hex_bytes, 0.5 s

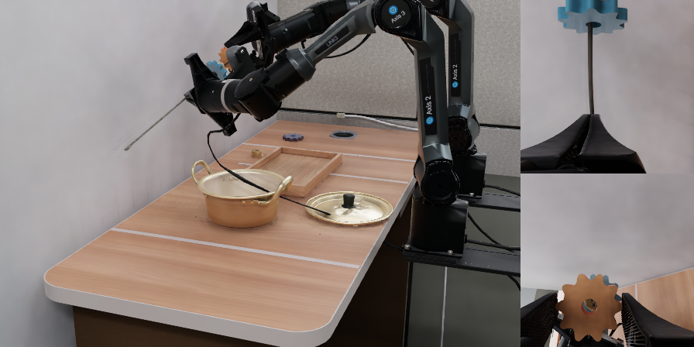R -56 213 1406, -83 30 -47, 11 92 39, 55. L -129 267 1292, -57 15 80, 43 89 13, 2. Camera 484, 0 31 95, 100 0 0

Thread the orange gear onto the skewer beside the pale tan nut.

7F77F97FD800800800DA47FE80B8047FD7FF80BFFF
